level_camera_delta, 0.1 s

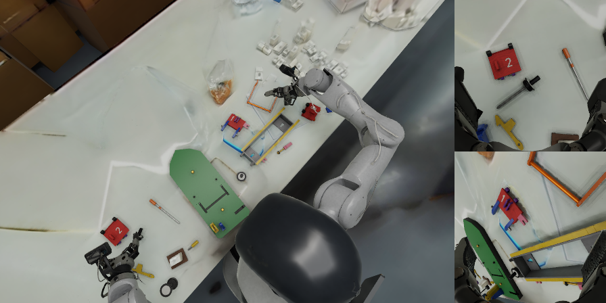R 224 1035 591, -58 80 15, 81 58 7, 121. L -386 931 -54, -42 60 69, 85 -1 53, 121. Camera 1186, 0 95 30, 100 0 0

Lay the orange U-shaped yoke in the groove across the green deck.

R499517502492508488500
